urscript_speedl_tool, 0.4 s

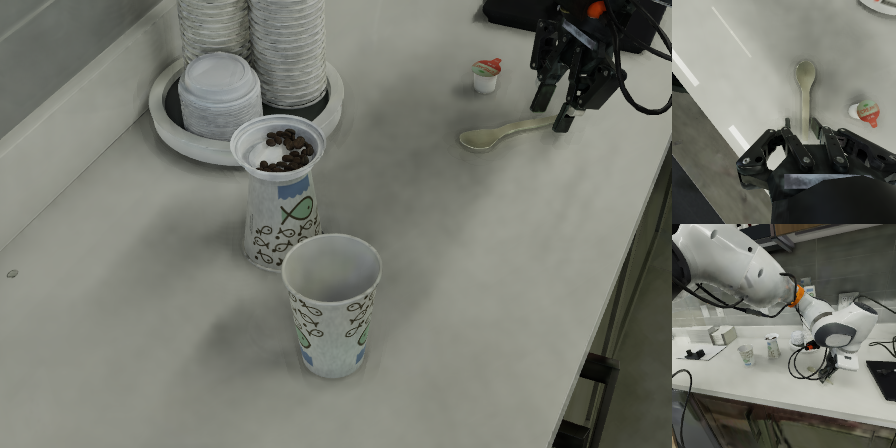R 249 729 1016, -30 93 -18, -45 3 89, 39. Camera 751, 0 66 75, 100 1 0

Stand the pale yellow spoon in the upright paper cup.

speedl(in_tool([0.000, -0.001, 0.002, 0.01, 0.00, 0.00]), a=5)
rq_move(137)
